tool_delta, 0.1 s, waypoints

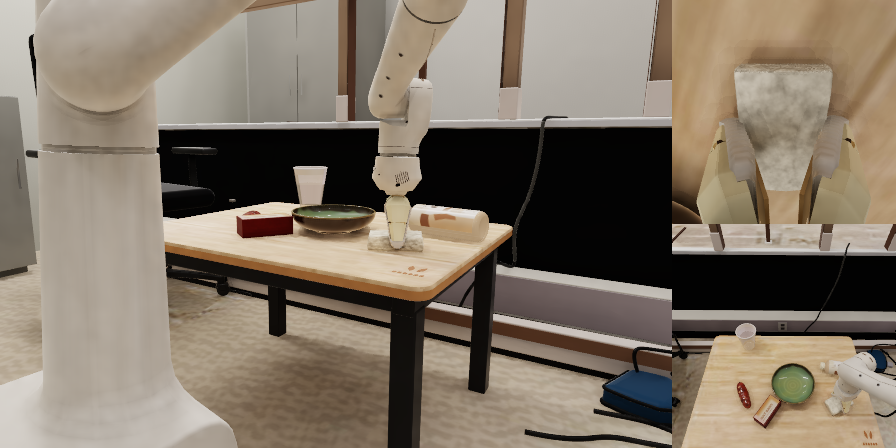R 120 203 947, 0 100 0, -12 0 -99, 68. Camera 225, 0 18 98, 100 0 0

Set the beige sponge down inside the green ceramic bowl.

R500500454500500501459
